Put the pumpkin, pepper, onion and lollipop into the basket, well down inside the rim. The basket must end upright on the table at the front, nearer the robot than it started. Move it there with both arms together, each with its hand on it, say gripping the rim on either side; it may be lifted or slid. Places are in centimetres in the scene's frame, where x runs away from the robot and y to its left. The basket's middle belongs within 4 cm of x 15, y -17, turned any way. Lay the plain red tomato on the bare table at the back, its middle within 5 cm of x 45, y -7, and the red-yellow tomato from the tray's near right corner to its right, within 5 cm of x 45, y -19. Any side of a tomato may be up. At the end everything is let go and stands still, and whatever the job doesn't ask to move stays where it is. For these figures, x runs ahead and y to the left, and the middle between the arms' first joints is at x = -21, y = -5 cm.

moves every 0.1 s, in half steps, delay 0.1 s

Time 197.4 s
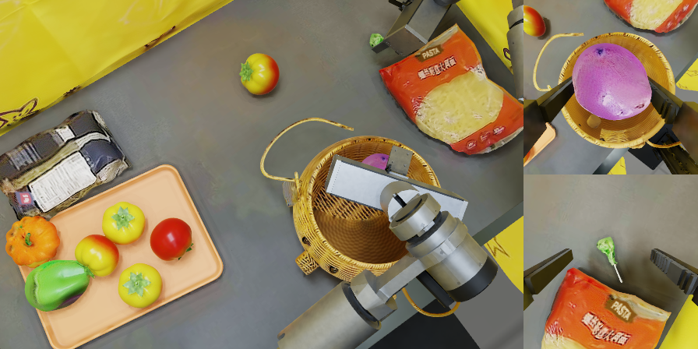C575 R554767382475595517554499584086e588695301 L541732306507593535595504470067e495690230

L496518502
L496518502497500500507e520520489
L496524502e525524486
L500520500
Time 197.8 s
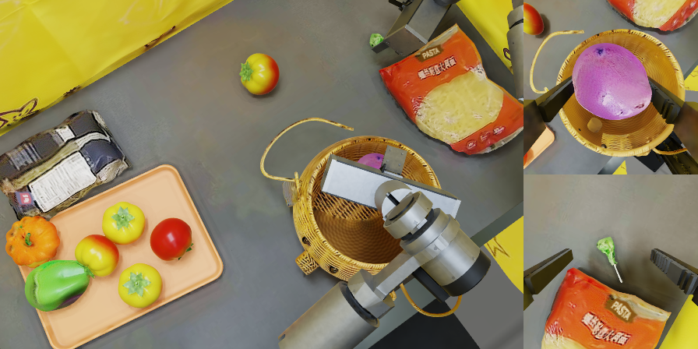C575 R554767382475595517554499584086e588695301 L540736306507594535595504470068e496692229

L499520502
L496524502
L497520500e512518489
L497520500e518518488
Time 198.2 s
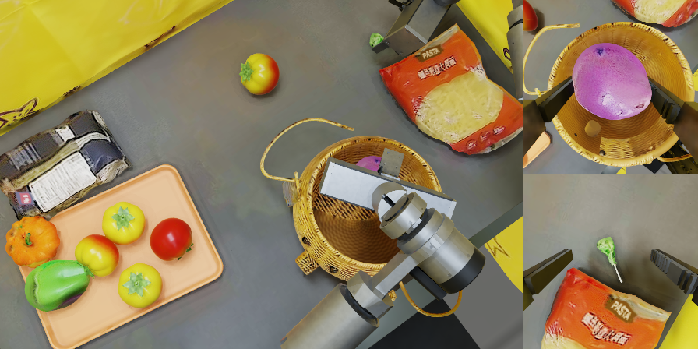C575 R554767382475595517554499584086e588695301 L539741307507594534595504470068e498695227

L499526502
L497518500
L496518502
L495526504
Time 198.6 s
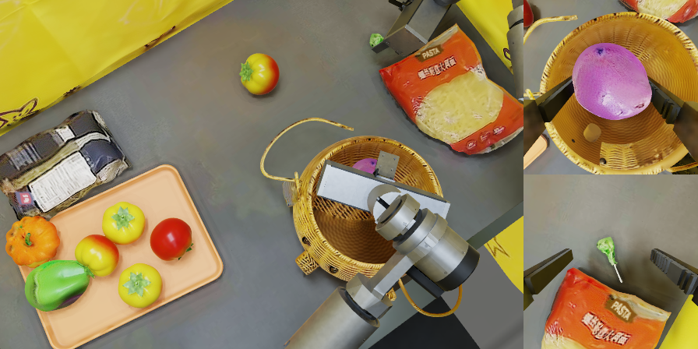C575 R554767382475595517554499584086e588695301 L539744307507594534595503470068e500698225

L496520502e517512490
L497518500e520514489
L500524500498498499500
L497520500
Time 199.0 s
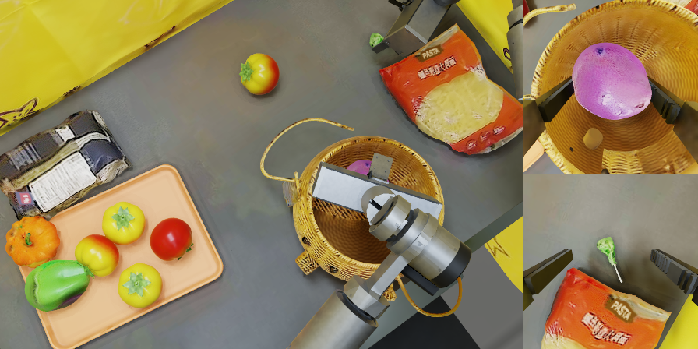C575 R554767382475595517554499584086e588695301 L538749308507594534595504470068e501700224

L496520502
L496524502
L497518500
L496520502e516508491
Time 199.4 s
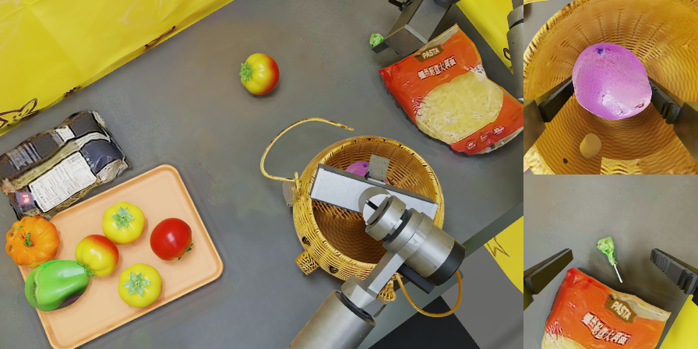C575 R554767382475595517554499584086e588695301 L538753308507594534596503471068e501701223

L495526504e517510490
L497520500
L499518502499500502500
L496524502
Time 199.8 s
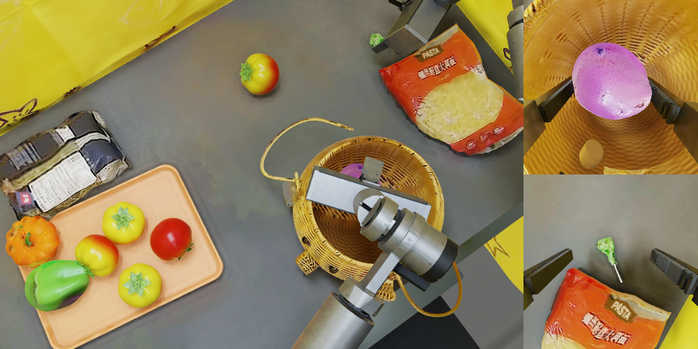C575 R554767382475595517554499584086e588695301 L536758309507594533596504471068e503703221

L497518500
L497520500
L496526502
L496518502
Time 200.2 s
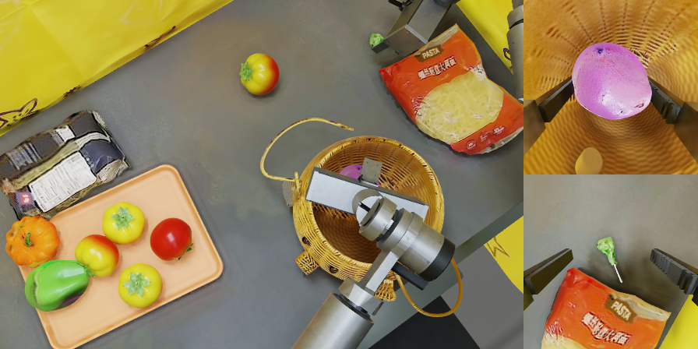C575 R554767382475595517554499584086e588695301 L536763309507594533596504471068e503704221

L496518502e513504495
L496524502e513504495
L498520499497498500500
L500506500499498502516
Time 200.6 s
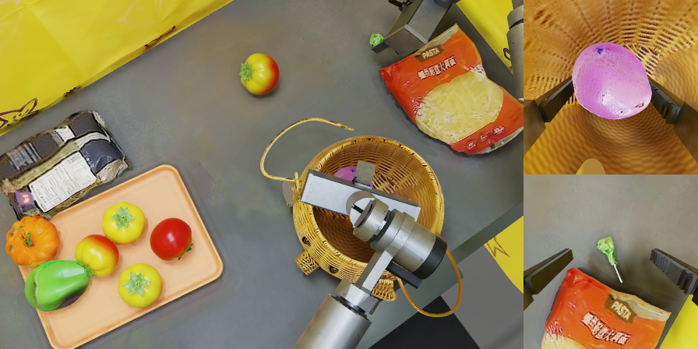C575 R554767382475595517554499584086e588695301 L535767309506594533596504471068e504705220

L500502500500500500516
L500500500500500500508
hold
hold
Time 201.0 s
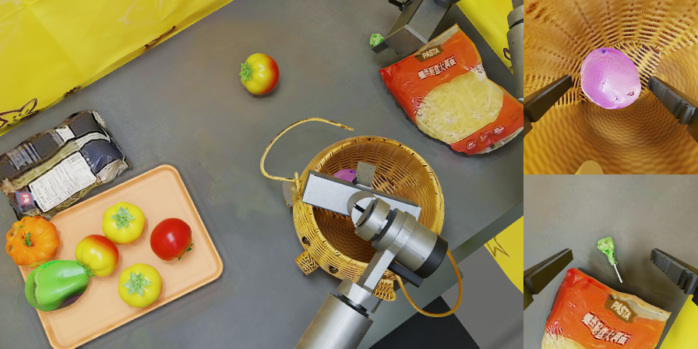C575 R554767382475595517554499584086e588695301 L535767309505594532596504472083e504704220

hold
L501490498
L503478500
L504474498
L504474498
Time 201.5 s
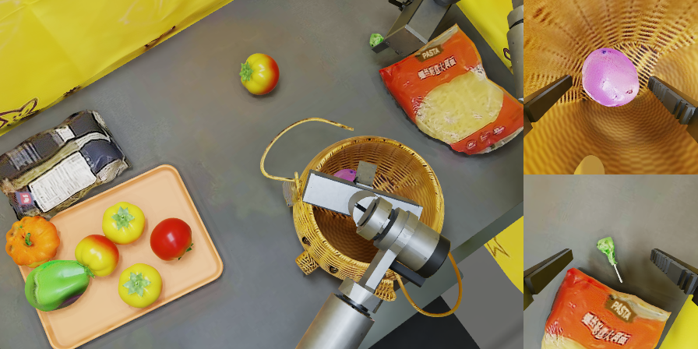C575 R554767382475595517554499584086e588695301 L535764309505595532596505472083e505704220

L504474498
L504472498
Re500498503 L503484500e493496503
L503484500
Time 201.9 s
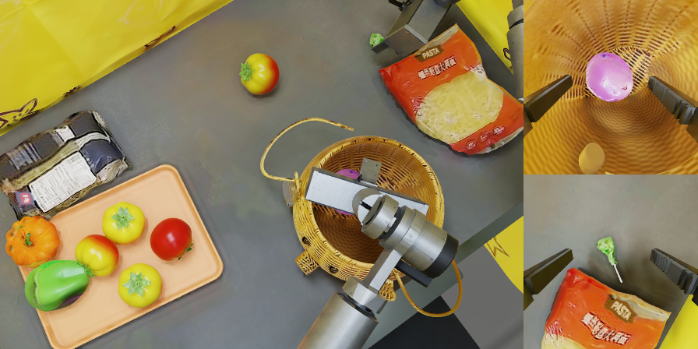C575 R554767382475595517554499584086e588695301 L536760309505594532596505472083e505703221

L504476498
L504474498
Re500498503 L503486500e492496504
L503484500
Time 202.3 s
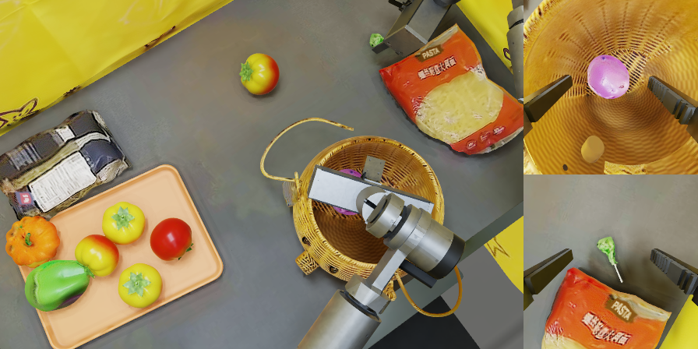C575 R554767382475595517554499584086e588695301 L536756308505594532596505472083e504702222

L503476500501502498500
L504474498
Re500500503 L501486498e497494505
L503484500
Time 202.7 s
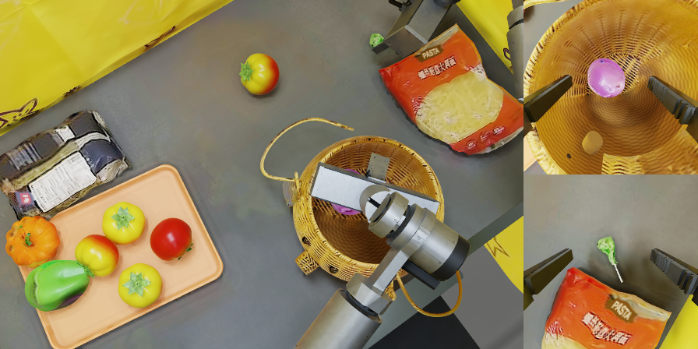C575 R554767382475595517554499584086e588695301 L537751308506594533596504471083e504701223

L504476498
Re500498503 L502484497e493492507
L503484500
L503478500
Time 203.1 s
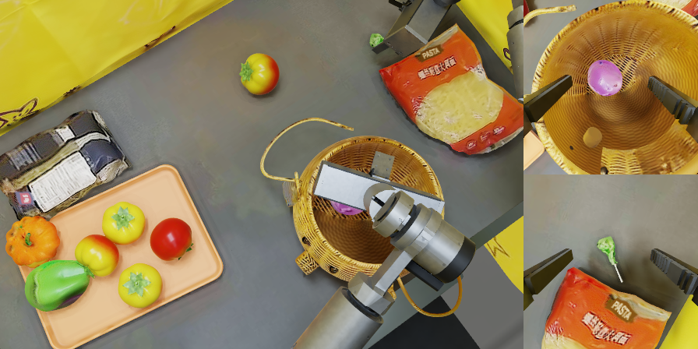C575 R554767382475595517554499584086e588695301 L538748308506594533596504471083e503699224

Re500500503 L503484500e495492507
L503484500
L502478497
Re500498503 L503484500e495492507
